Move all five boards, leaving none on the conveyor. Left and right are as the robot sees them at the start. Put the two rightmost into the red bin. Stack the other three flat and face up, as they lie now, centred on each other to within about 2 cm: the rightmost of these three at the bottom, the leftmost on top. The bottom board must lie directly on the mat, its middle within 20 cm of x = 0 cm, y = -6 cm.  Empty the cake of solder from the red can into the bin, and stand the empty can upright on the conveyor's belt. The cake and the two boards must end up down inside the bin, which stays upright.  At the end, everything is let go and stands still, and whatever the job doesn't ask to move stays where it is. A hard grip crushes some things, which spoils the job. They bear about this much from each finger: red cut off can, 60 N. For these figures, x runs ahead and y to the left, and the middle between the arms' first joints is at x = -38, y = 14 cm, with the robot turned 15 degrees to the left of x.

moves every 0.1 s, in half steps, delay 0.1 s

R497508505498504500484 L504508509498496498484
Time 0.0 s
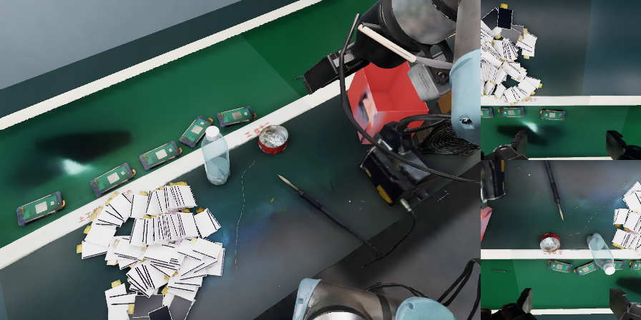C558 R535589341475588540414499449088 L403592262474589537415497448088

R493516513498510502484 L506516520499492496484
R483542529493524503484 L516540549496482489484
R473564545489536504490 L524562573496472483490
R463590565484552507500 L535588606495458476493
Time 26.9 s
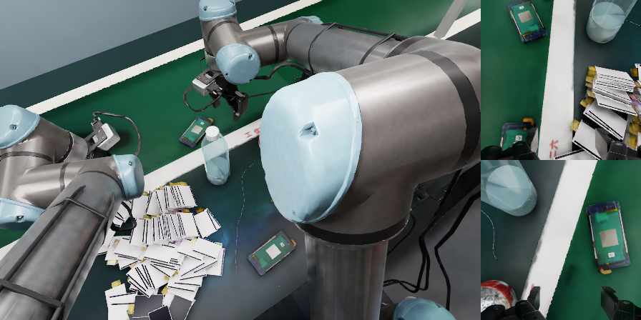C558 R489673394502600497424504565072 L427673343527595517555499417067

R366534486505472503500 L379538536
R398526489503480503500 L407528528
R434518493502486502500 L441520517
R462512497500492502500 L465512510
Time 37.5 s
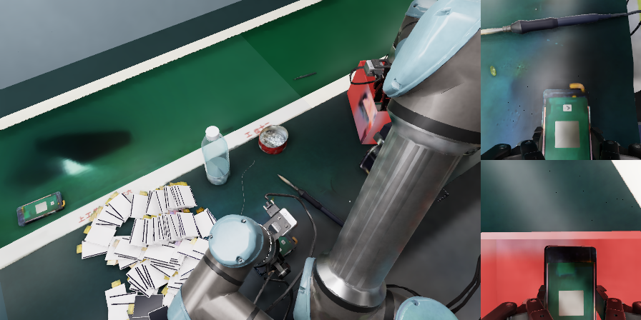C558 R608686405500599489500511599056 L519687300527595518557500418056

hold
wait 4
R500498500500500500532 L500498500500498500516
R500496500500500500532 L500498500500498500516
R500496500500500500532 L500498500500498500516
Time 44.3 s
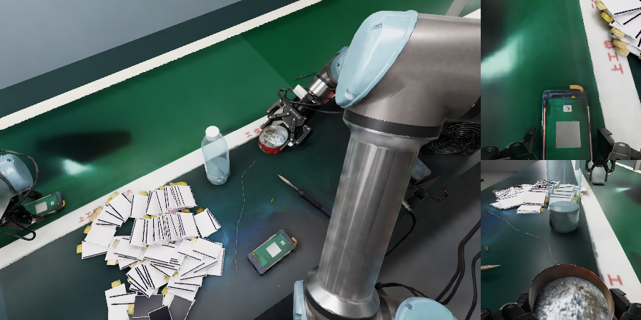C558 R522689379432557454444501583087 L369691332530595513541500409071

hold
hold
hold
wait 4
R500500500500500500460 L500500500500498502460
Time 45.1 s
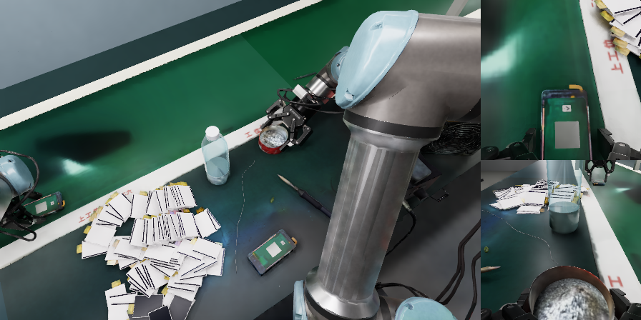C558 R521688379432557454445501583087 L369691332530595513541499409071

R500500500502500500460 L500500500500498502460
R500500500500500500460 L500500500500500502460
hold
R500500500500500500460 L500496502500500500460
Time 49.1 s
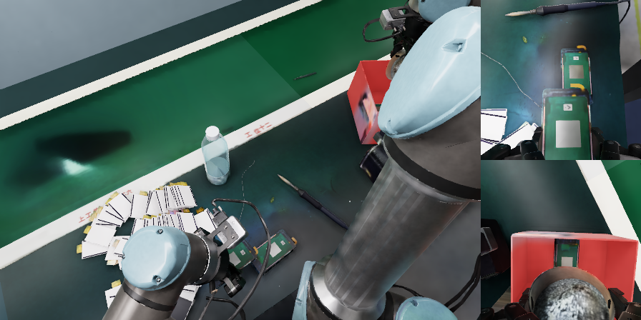C558 R608645405512599498497502600085 L496670289526595518557499418056

R531506509502504490490 L534502485
R518504504 L517502489
R510504502 L508502494
R506504501 L503502497
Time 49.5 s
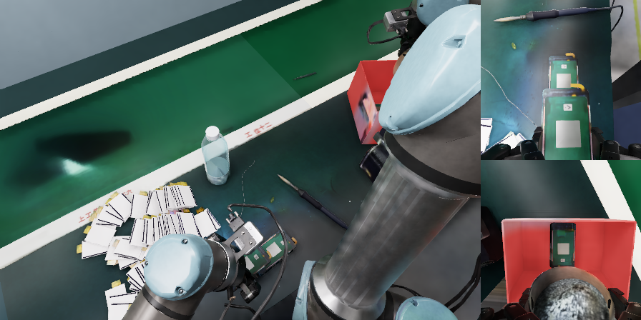C558 R612645406517599500499501600085 L502670287526595518558499418056

R504504501
R502504500
hold
hold
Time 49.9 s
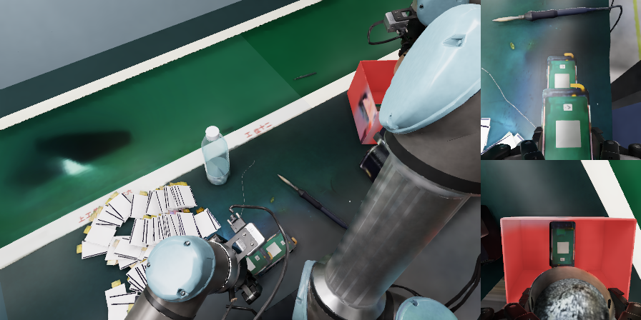C558 R613646406517598500499501600085 L502671287526595518558499419056

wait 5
R500504500501500496490 L503500503
R502510500500500492490 L507502504
R504528501501500480490 L516502512
R506546501501500469490 L525504518
R510566500500502457490 L535504526
R512580501501502449490 L544506532
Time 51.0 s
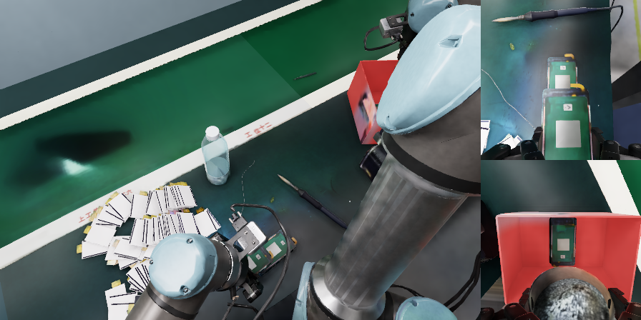C558 R613649406524597500499501600085 L503671288526595518558499418056

R512590501501500443490 L549506538
R512596501502500439490 L553508539
R513582499502500439490 L552508541
R511566498501500441490 L552508541
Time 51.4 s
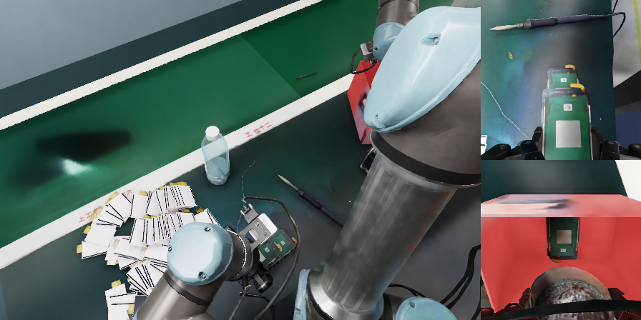C558 R615659406546589499500501600085 L508672292526595518558499418056

R509538498500500447490 L551512538
R506514499501500451490 L549516536
R504496501500500455490 L542524532
R502486500501500457490 L537530527
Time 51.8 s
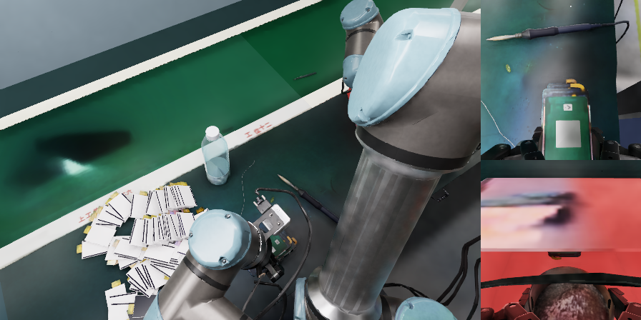C558 R617665406565576500500501600085 L514674296526595518558499418056

R500478500501500459490 L528534521
R500474500501500459490 L523538515
R498470500501500459490 L516538512
R498466502501500459490 L511538507
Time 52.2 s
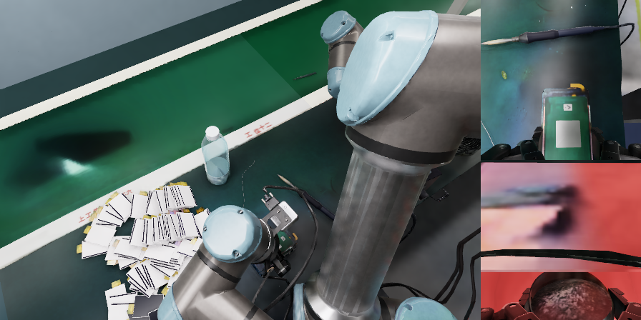C558 R617663406577564500500500600085 L518678299526595518558499418056

R498464502501500459490 L507534506
R496462501499500459490 L503530503
R496462501499500459490 L502524500
R496462499499500459490 L500520498
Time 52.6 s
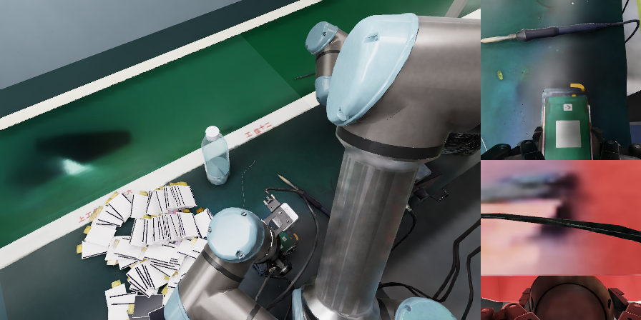C558 R617659406587550500500500600085 L519682300526595518558499418056

R496466499500500463490 L500514498
R496468499501500467490 L500510498
R496476499501500476490 L500508498
R496482501500500482490 L500504500
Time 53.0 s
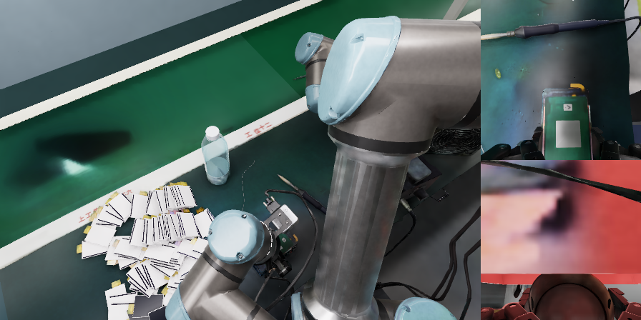C558 R617654406594535500500500600085 L519683300526595518558499418056

R498490502501500488490
R498494502499500494490
hold
hold
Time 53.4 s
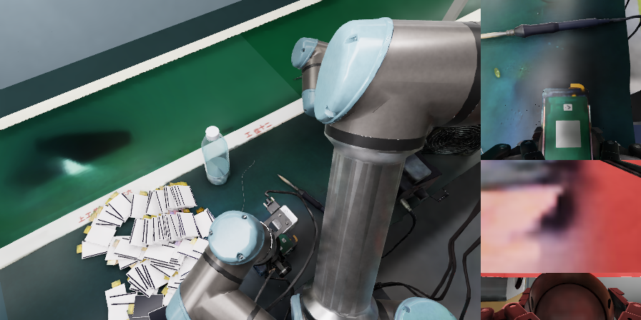C558 R616653406595530500500500600085 L519684300526595518558499418056

hold
hold
hold
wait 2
L500498500500500498516
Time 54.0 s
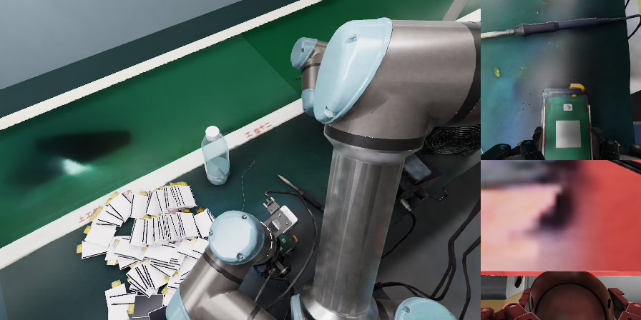C558 R616652406596529500500500600085 L519684300526595518558499419056

R500500500 L500498500500500498516
R500498498 L500498500500500498516
L500498500500500500516
R500494498501500506490 L500492500500500500516
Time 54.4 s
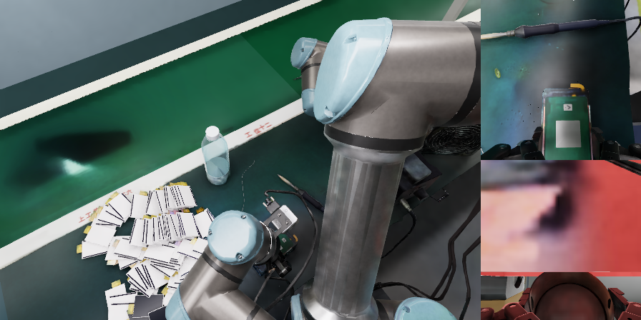C558 R616653406596529500500500600085 L519684300527595518558499419063

R500490500500500510490 L500486498
R498482500500500529490 L498466498
R496476499500500545490 L500448500
R494466499500500564490 L493426494
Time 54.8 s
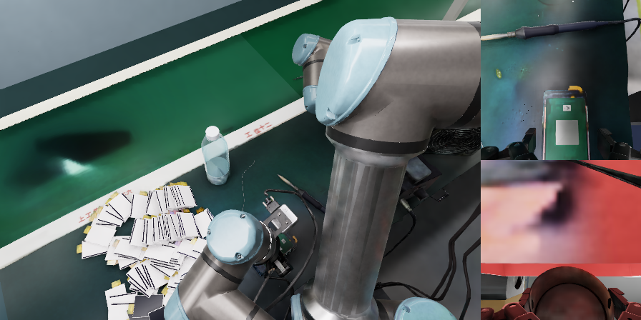C558 R616652406594534500500501600085 L519682300527595518558499419071

R490458498501500578490 L486412491
R486454499501500588490 L468412476
R480450499501500595490 L452416467
R437454508497498596490 L435434452502500498500
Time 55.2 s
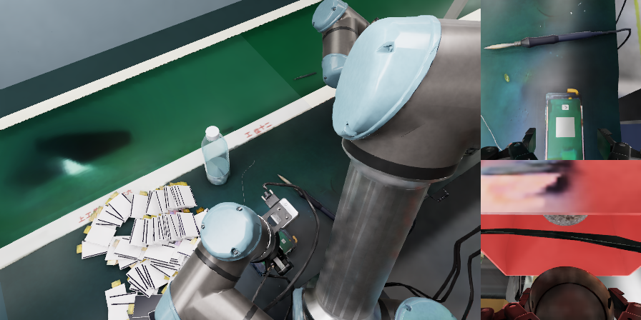C558 R615648406579561500500501600085 L517672299527595518558499419071

R394458517493494595490 L423450444
R348474527487490593490 L414468437
R316488534484486591490 L410478435
R297506538482484590490 L407484432500500498500
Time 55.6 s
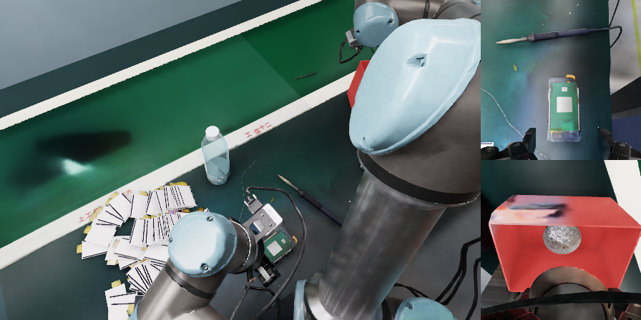C558 R605644409549587499497503600085 L509665293527594519558499419071

R287520542482482590490 L407486432
R283540543482482590490 L407488430
R283552543482482590490 L407490430502500498500
R286560542482482590490 L407490430
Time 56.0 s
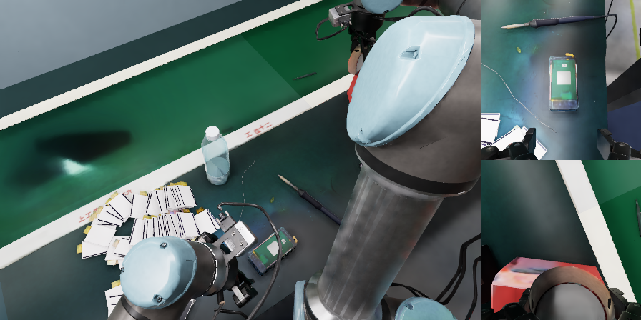C558 R580647413514599494488508599085 L497663285528594519558499419071

R286566542482482590490 L405490431
R287568542481482592490 L405490431500500498500
R289568543481482592490 L405490431
R289568543481482592490 L407490430501500496500
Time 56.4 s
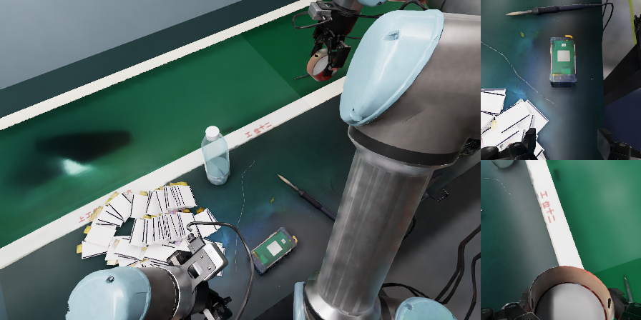C558 R554655418477596486477509597085 L486661276529594520558500419071

R291568543482482590490 L407490430
R296574542482482590490 L407490430
R302578541482482590490 L407490430
R332596536483486574490 L407490430502500498500
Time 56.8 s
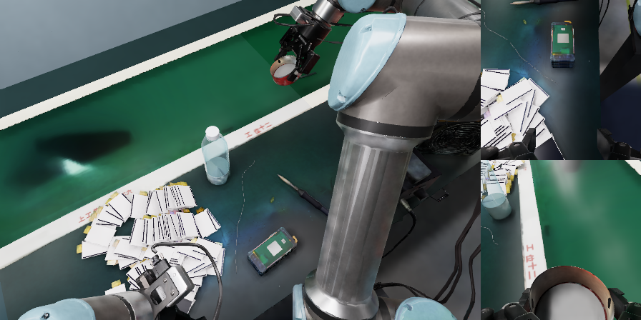C558 R529663423444579475466506594085 L475660268530593521558499419071

R362614530487488559490 L407490430
R407620522491492539490 L409490432
R442622513495496521490 L409490432500500498500
R468600507497498512490 L418490438
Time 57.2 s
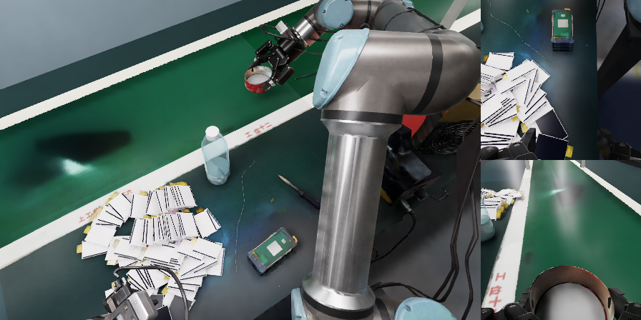C558 R511675427427560468460502592085 L464658260531593522558500419071

R483578502 L426492444
R492554500 L444492459
R496538499 L458492470
R498524498 L474494480
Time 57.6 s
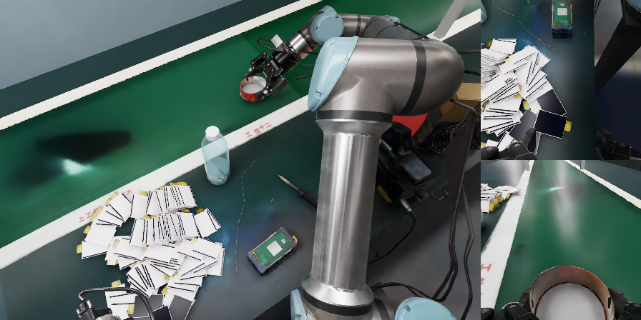C558 R508685428425558467460501592085 L454657253531593522558499419071

R498516498 L484496488
R498510498 L491498494
R498508498 L497498497
R498506498
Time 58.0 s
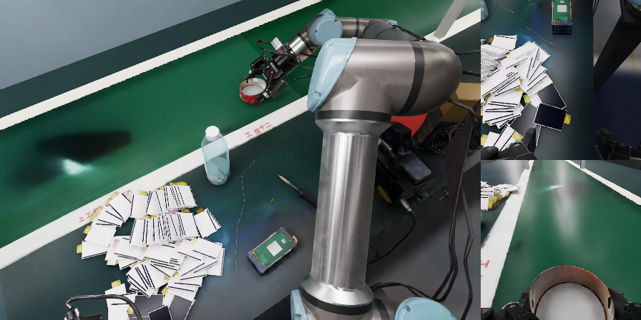C558 R508687428425558467460501592085 L452657252531592522558499419071

R498506498
hold
hold
hold
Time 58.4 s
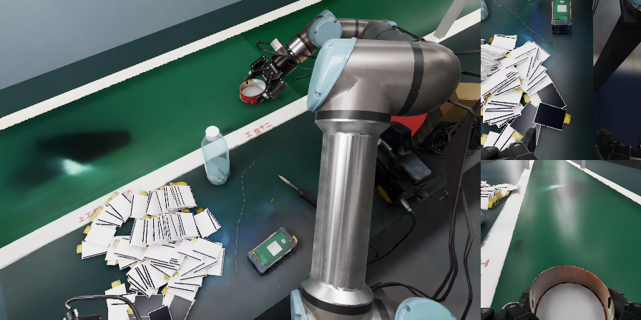C558 R508687428425557467460501592085 L452657251531592521558499419071

hold
hold
hold
R502498500500500500514
R502496500
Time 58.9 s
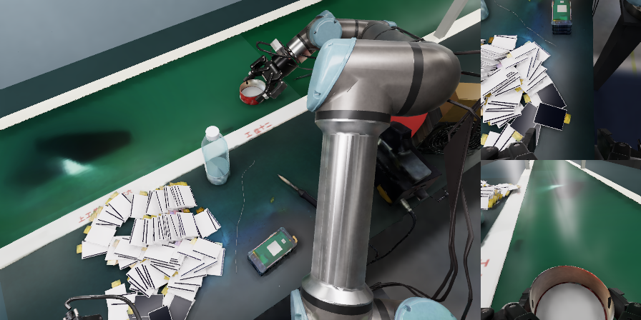C558 R508688428425557467460501592085 L452657251531593521558499419071

R502496500
R502496500
R503490503
R505486505
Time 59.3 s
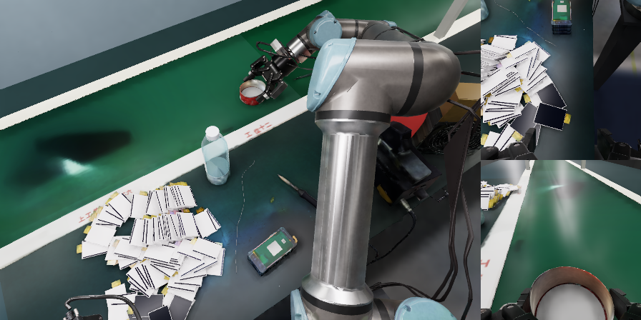C558 R508688427425557466460501592087 L452657251531593521558499419071

R514470509
R522454511
R535420518
R547390521
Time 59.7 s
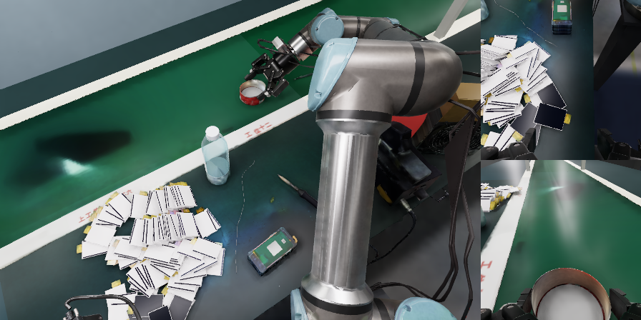C558 R509685428425557466460501592087 L452657252531592522558499419071

R573374523506500491500
R596366522508502481500
R630378515517504463500
R656394509521506445500
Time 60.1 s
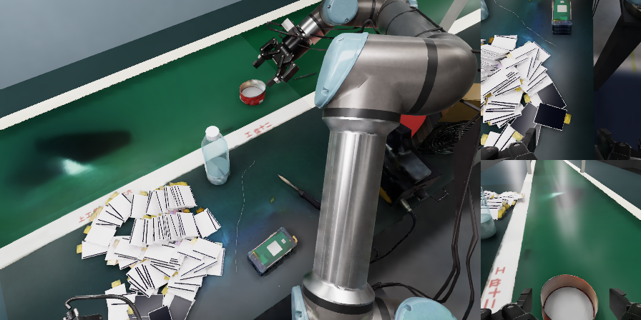C558 R517672431427560467460501592087 L452657252531593522558499419071

R678410503526506432500
R691422500530508423500
R697426497531508419500
R701428498531508417500
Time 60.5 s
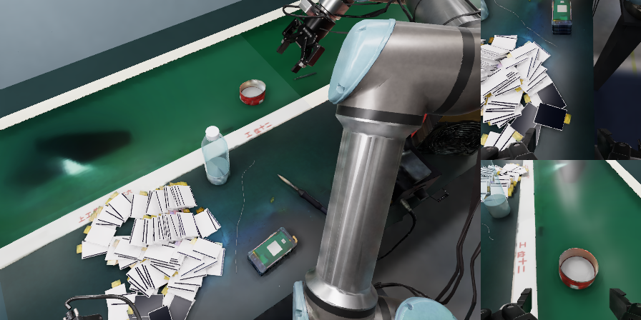C558 R537660431445579475462502592087 L452657252531593521558499419071

R703426499532508415500
R704426497532508415500
R701426498533508417500
R699426498533508417500
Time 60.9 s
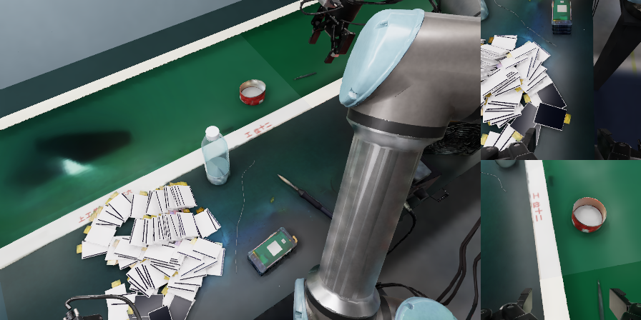C558 R561652431475596488465503594087 L452657251531593521558499419071

R679432497529508427500
R661438497525508434500
R624450497520506449500
R593462496515504462500
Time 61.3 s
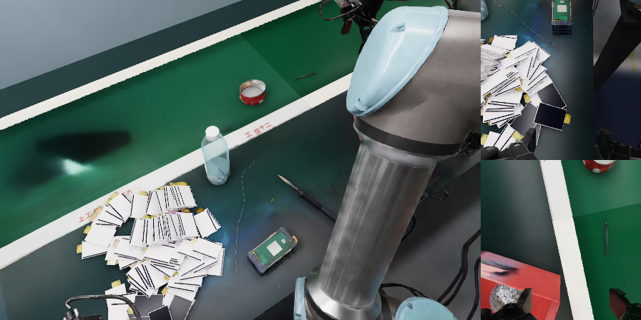C558 R583645431506600500468502595087 L452657251531593521558499419071

R560474497510504476500
R535484498507502485500
R519492498504502493500
R510496500
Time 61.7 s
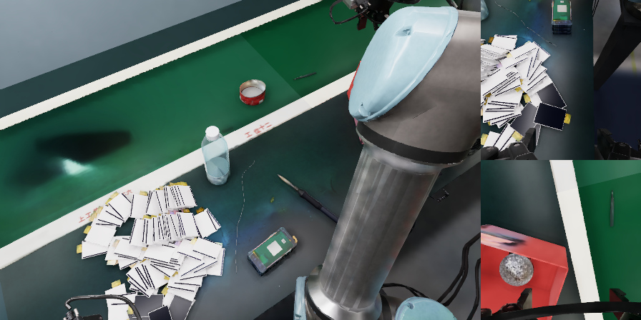C558 R592641431519598505470501595087 L452657251531593521558499419071

R504498499
hold
hold
hold
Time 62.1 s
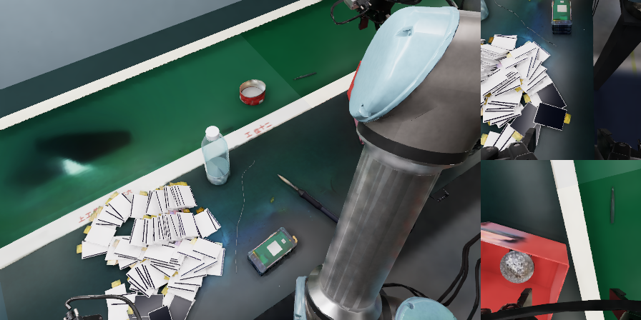C558 R593641430520598505470501596087 L452657251531593521558499419071

hold
hold
hold
hold
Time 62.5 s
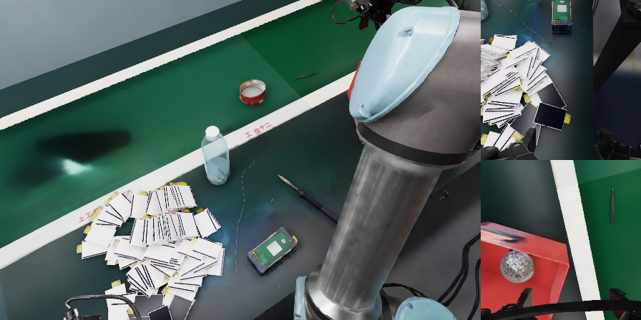C558 R593641430520598506471501596087 L452657251531593521558499419071

hold
hold
hold
hold
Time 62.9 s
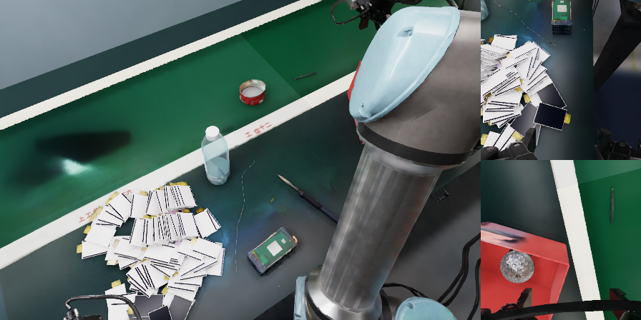C558 R593641430520598506471501596087 L452657251531593521558499419071

hold
hold
hold
hold
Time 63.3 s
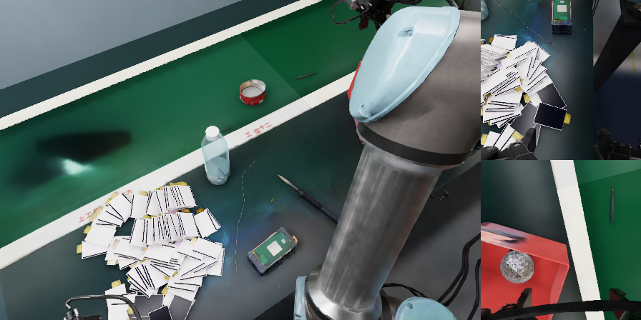C558 R593641430520598506471501596087 L452657251531593521558499419071

done
